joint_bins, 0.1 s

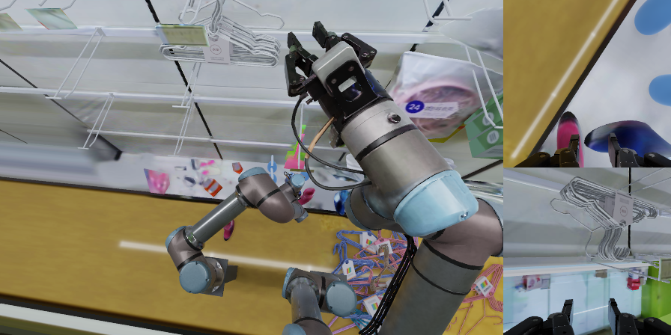R joints 82 -107 66 -138 -52 1, 424 -35 1608, 87 49 0, -49 87 1, 41. L joints 42 -18 87 -161 -87 9, 541 -115 345, 6 1 -100, 84 54 6, 34. Camera 81 -13 1883, 37 12 -92, 12 -99 -8

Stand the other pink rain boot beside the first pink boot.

128 128 128 128 128 128 118 124 134 112 139 128 123 98
